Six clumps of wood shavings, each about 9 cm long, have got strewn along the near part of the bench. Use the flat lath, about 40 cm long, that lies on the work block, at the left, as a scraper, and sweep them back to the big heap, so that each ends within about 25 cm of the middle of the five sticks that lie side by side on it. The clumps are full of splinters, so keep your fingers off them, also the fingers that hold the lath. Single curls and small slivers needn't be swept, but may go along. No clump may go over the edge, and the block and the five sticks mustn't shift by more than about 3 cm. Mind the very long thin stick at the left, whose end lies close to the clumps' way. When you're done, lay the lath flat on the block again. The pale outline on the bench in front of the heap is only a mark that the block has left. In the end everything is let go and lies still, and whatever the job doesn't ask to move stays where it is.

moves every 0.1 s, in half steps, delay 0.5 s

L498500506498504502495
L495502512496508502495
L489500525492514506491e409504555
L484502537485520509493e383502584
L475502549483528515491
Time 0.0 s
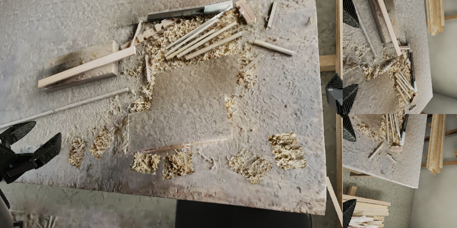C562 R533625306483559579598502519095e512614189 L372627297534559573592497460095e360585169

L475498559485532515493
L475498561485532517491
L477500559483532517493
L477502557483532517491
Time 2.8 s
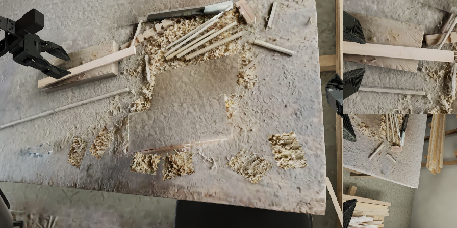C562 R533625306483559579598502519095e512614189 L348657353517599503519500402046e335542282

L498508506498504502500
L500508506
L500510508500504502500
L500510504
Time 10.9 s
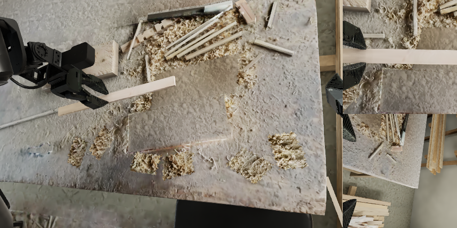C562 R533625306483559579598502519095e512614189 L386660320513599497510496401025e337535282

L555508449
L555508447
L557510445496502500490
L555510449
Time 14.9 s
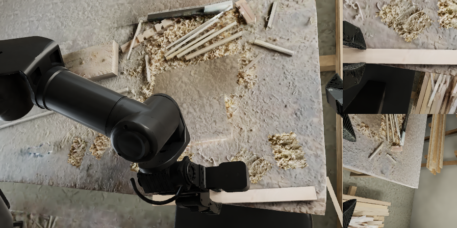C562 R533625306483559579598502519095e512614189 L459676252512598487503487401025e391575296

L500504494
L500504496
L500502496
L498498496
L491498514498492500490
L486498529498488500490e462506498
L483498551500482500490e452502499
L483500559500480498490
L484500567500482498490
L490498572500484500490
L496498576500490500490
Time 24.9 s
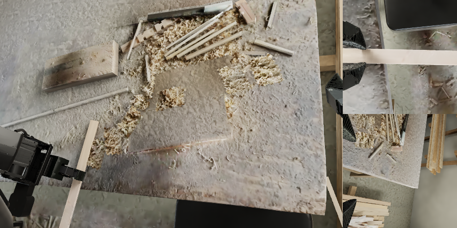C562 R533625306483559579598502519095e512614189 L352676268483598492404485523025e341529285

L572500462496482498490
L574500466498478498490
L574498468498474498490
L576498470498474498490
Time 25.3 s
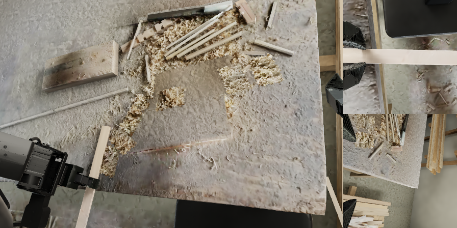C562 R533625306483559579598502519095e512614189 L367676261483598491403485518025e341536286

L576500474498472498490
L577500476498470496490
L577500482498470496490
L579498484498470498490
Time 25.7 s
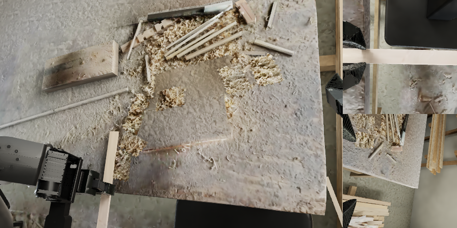C562 R533625306483559579598502519095e512614189 L378676256484598488401485505025e342544287

L581498490498468498490
L581498492498468496490
L578498500498470498490
L578500504498470498490
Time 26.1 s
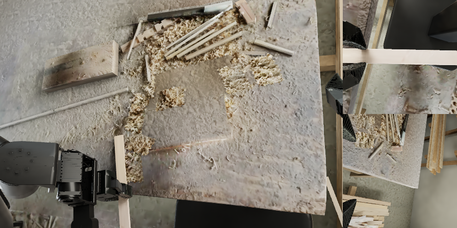C562 R533625306483559579598502519095e512614189 L394676253488598485403485480025e344556288

L580500510500470496490
L572500508498474498490
L550500505498484498490
L540500506500488498490
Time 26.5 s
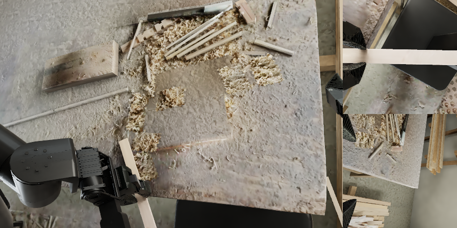C562 R533625306483559579598502519095e512614189 L409675252492598482411485458025e350567288

L536500508500488500490
L536498508500490498490
L530498508500490498490
L524500505498492500490
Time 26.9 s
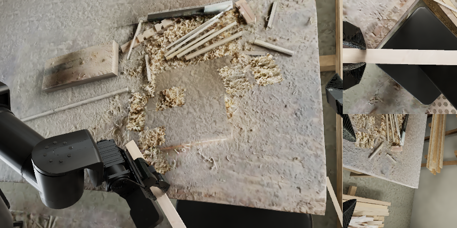C562 R533625306483559579598502519095e512614189 L421676255496598481419486443025e356576288

L520500503500496500490
L516500503500496498490
L514500501
L512500503500496500490
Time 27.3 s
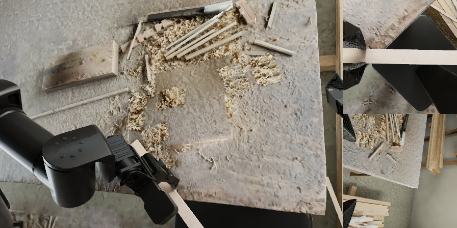C562 R533625306483559579598502519095e512614189 L427675257498598481424486436025e359580288

L512500503
L514498501500498500490
L510498501
L506500500
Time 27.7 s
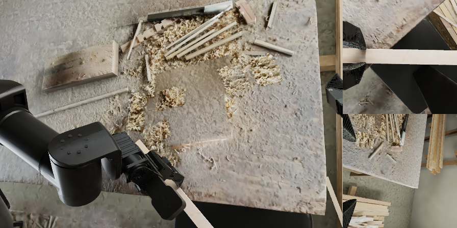C562 R533625306483559579598502519095e512614189 L430676258499598480426486434025e361582288

hold
hold
L502498496
L502498496
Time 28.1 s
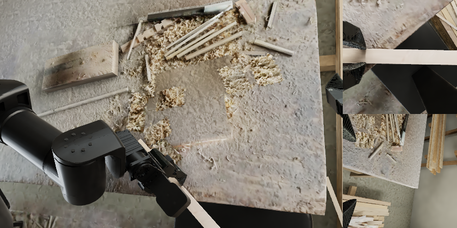C562 R533625306483559579598502519095e512614189 L432675258499598481428486432025e363582288

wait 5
L504500508500502500490
L507500516500504500490
L518500541500510500490
L525500557500516500490
L536500568504512498490
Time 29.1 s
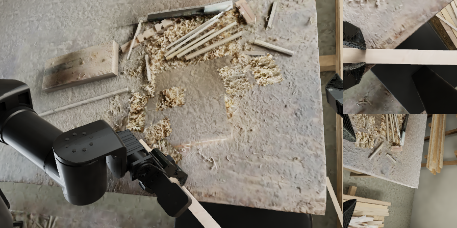C562 R533625306483559579598502519095e512614189 L432675258499598481428486432025e363582288

L540500566504506500490
L547500559
L553500559502498498490
L555500553502496498490
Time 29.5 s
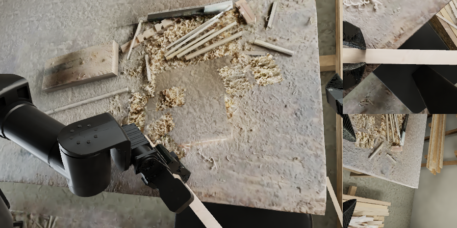C562 R533625306483559579598502519095e512614189 L435675263498598479423485438025e366580290

L555500551502494500490
L558500547
L556500547
L556500547502496500490
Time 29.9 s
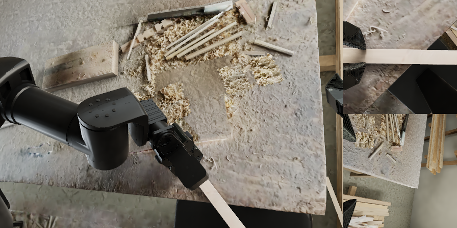C562 R533625306483559579598502519095e512614189 L444676274497598480421485440025e373578293

L557500551
L546500543
L532500534
L511496515
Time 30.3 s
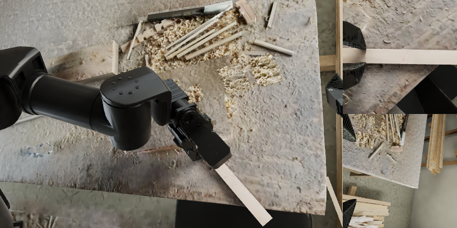C562 R533625306483559579598502519095e512614189 L454676281498598479422485439025e381578294

L500492506e490506497
L474470495500502498490e466494504
L457454486498506498490
L438466493500512500490
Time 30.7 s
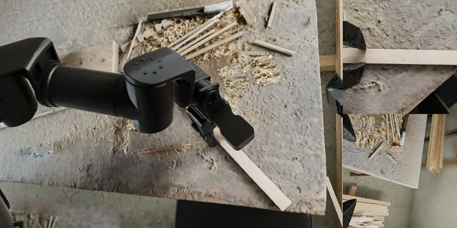C562 R533625306483559579598502519095e512614189 L464676288498598480423486438025e389578295

L430488498502518500490
L422502498502518502490
L424500498502518502490
L424500498500518500490
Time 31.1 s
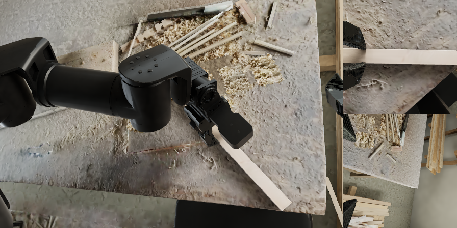C562 R533625306483559579598502519095e512614189 L462672288498598480422486439025e387577295

L424500498500516500490
L424500498502516502490
L424500496502518502490
L426500496500518500490
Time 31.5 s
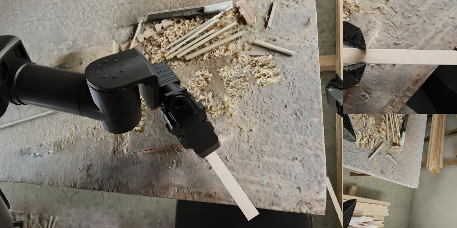C562 R533625306483559579598502519095e512614189 L447669286496598480415486450025e373571296

L424500496500518500490
L424500496502518500490
L426500496500516500490
L424500496500516502490
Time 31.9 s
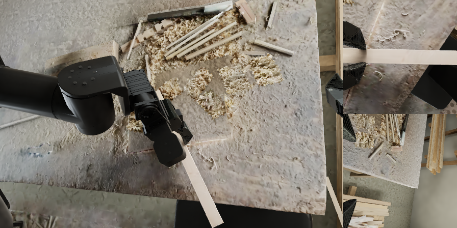C562 R533625306483559579598502519095e512614189 L433669284493598481409486462025e361566294

L424500498502518502490
L426500494500518500490
L426500494500516500490
L424500496500516500490
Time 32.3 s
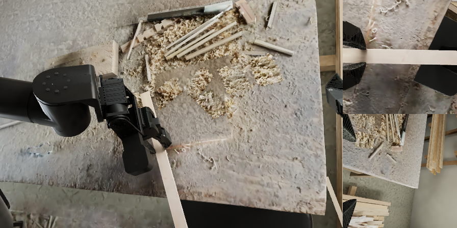C562 R533625306483559579598502519095e512614189 L419669283491598482404486474025e350562291

L426500494500516500490e460470470
L426500496502516500490e462472468
L424500496502518502490
L426500494500516502490
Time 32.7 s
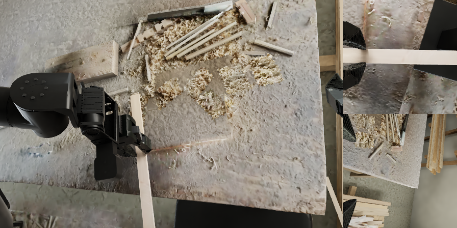C562 R533625306483559579598502519095e512614189 L404669281488598484402486487025e341557285

L456500500500508500490
L464504502500504500490
L462508500500508500490
L456510498500508500490
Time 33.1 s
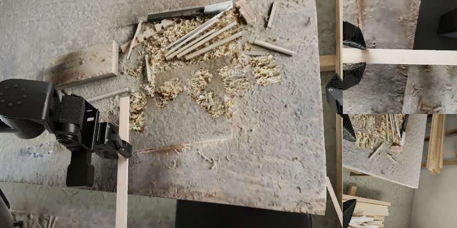C562 R533625306483559579598502519095e512614189 L391669280487598485401486499025e333553280

L466508500500506500490
L474506501
L486510503
L494514502
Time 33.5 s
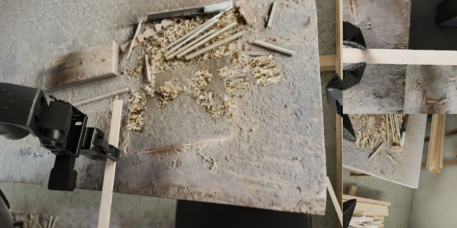C562 R533625306483559579598502519095e512614189 L382670279485598486401486507025e328551274

L496514500
L496514498
L496514500
L496512500
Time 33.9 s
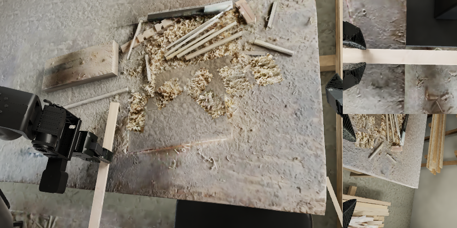C562 R533625306483559579598502519095e512614189 L376671279485598487402486511025e326551272

L496510500
L496510500
L498508500
L498504500
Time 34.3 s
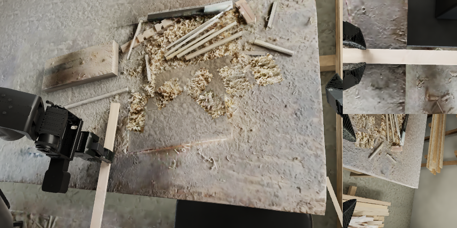C562 R533625306483559579598502519095e512614189 L376674279485598487402486511025e327551272

hold
hold
hold
hold
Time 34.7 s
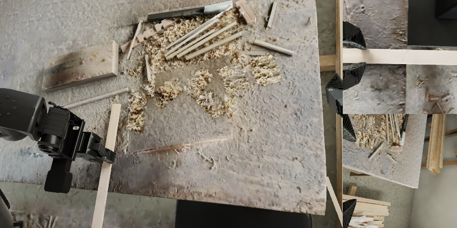C562 R533625306483559579598502519095e512614189 L376675279485598487402486511025e327552273

hold
L502500498
L508500498
L530500496
L550498493
L565498487500500500490
L569500486498496500490
L571500482498494498490
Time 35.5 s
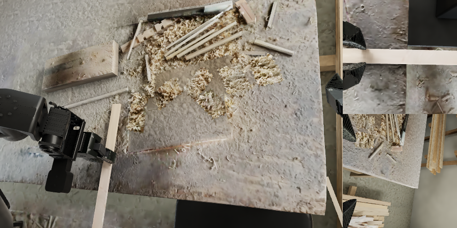C562 R533625306483559579598502519095e512614189 L376676279485598487402486510025e328552274

L569498482500494498490
L567498476498492500490
L567498476498492500490
L567500476500490500490
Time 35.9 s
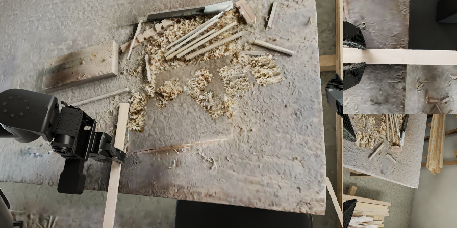C562 R533625306483559579598502519095e512614189 L386676278484598487401485509025e333554279

L567500476500488498490
L570498474498486498490
L567498476498486500490
L569498478498484498490
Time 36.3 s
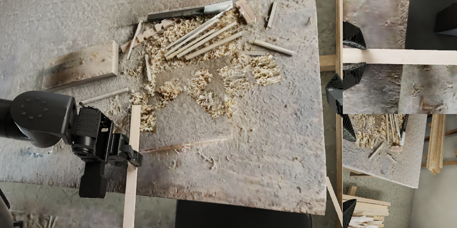C562 R533625306483559579598502519095e512614189 L401676274485598485401485501025e342559286

L569498478498484498490
L569498482500482500490
L571500486500482500490
L571500492498482498490
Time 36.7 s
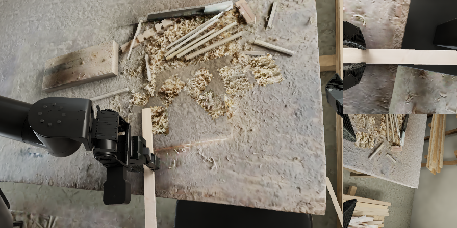C562 R533625306483559579598502519095e512614189 L412676271487598484401485492025e349564289

L570498498498480498490
L570498506500480500490e556520509
L570500508500482500490e558518507
L569498518500484498490
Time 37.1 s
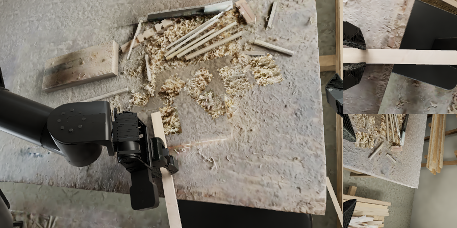C562 R533625306483559579598502519095e512614189 L427676267489598482404485478025e360572292

L567498522500482498490
L551498521500486500490
L537500514500492500490
L514496507
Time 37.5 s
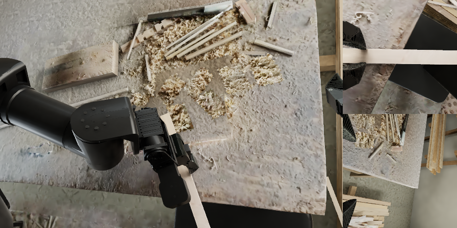C562 R533625306483559579598502519095e512614189 L441676268492598481408485465025e370577293

L500490500
L478468497498496500490
L466446500500494498490
L449454511502488498490
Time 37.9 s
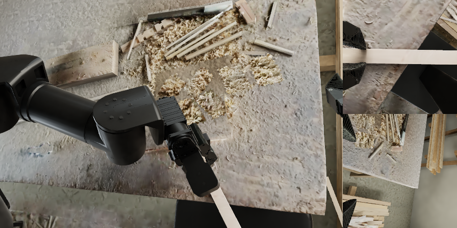C562 R533625306483559579598502519095e512614189 L451676272494598480411486456025e377579293

L437470517502482498490
L439482519502480498490
L441482517502480496490
L437482519502480496490
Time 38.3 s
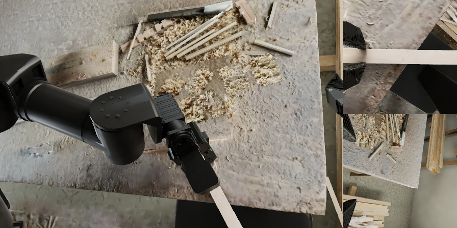C562 R533625306483559579598502519095e512614189 L448670271495598479413486454025e374578293

L439482519500480498490
L461488514500488500490
L471490512502490498490
L471490512502490498490
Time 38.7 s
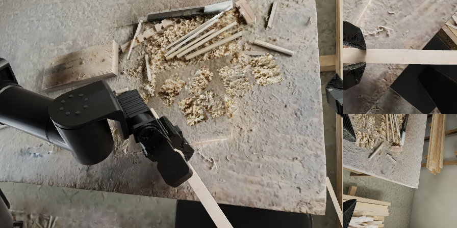C562 R533625306483559579598502519095e512614189 L436666274499598480419488443025e360574291

L469490512502490500490
L475492511500492500490
L481492509500494498490
L485492509
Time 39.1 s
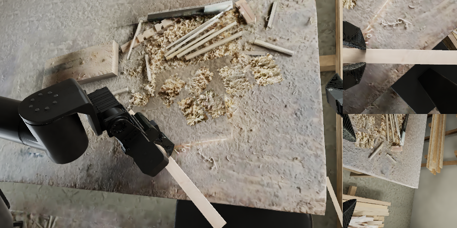C562 R533625306483559579598502519095e512614189 L427664276502598480425488435025e349572287

L488494505502496498490
L490494505
L492496506500496500490e492488500
L492496506
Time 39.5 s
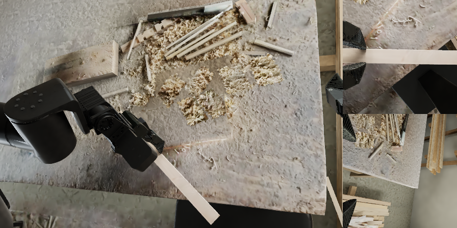C562 R533625306483559579598502519095e512614189 L421663279503598481429489430025e343570283

L490496507502496500490
L492496506
L496496502
hold
